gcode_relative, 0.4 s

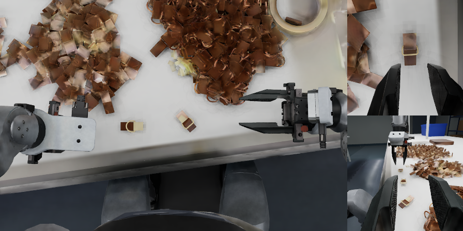R 184 -95 109, 2 99 11, 100 -1 -2, 32. L 154 192 35, -2 -18 -98, -100 6 1, 28. Camera 133 -6 715, 8 3 -100, -1 -100 -3

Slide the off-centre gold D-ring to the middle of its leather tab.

T1 G91 G1 X0.1 Y0.0 Z0.0 A0.0 B0.0 C0.0 S33.2
T2 G91 G1 X3.3 Y-20.1 Z12.4 A0.4 B-0.4 C-5.4 S29.2
